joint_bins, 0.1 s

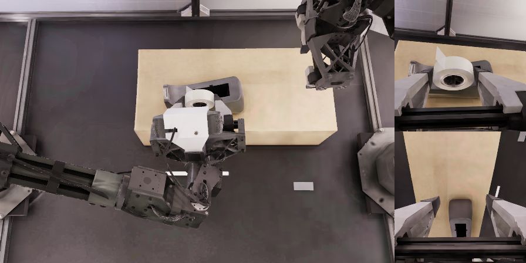R joints -28 -10 6 0 93 149, 138 -186 281, 1 3 -100, -100 -6 -1, 60. L joints -12 26 -10 65 92 -116, 91 -6 238, 91 -4 -41, 1 -99 13, 51. Camera -135 -5 815, 28 1 -96, -1 -100 -1

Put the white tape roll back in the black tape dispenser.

128 128 129 128 128 128 255 129 130 127 129 128 125 168
